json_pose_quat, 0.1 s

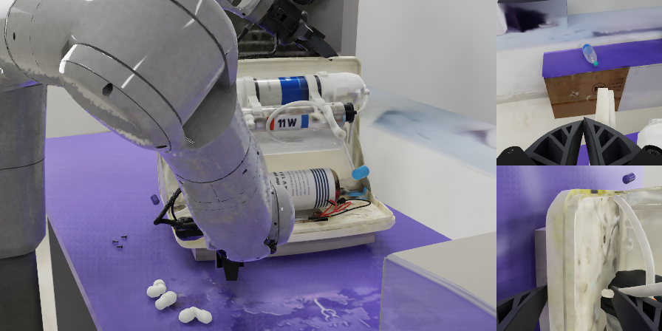R 314 -107 61, 25 85 -47, 15 44 88, 50. L 612 80 297, 81 -17 -57, -21 -98 0, 11. Camera -54 -954 468, 41 86 -31, 90 -43 1
{"right": {"position": [0.314, -0.107, 0.061], "rotation": [0.068, 0.130, 0.847, 0.511], "gripper": 0.050}, "left": {"position": [0.612, 0.080, 0.297], "rotation": [0.047, 0.880, -0.093, 0.463], "gripper": 0.011}}

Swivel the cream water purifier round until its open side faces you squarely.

{"right": {"position": [0.313, -0.107, 0.060], "rotation": [0.066, 0.130, 0.848, 0.510], "gripper": 0.046}, "left": {"position": [0.611, 0.079, 0.294], "rotation": [0.048, 0.882, -0.094, 0.458], "gripper": 0.000}}
